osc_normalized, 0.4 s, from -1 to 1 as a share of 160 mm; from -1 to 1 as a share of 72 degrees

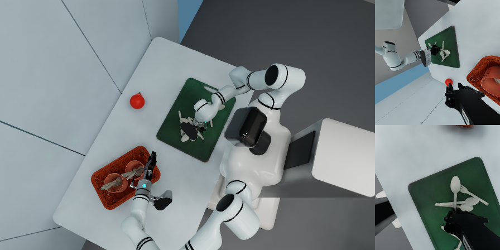R 229 -112 46, 4 -1 -100, 89 -45 4, 8. L 349 145 251, 27 -80 -53, 29 60 -75, 27. Camera 138 242 1312, 11 -26 -96, -92 -39 0

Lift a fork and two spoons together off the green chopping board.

[-0.009, 0.002, -0.003, 0.015, -0.006, -0.503, 1.00, -0.114, -0.114, 0.027, -0.136, 0.068, 0.063, 0.09]
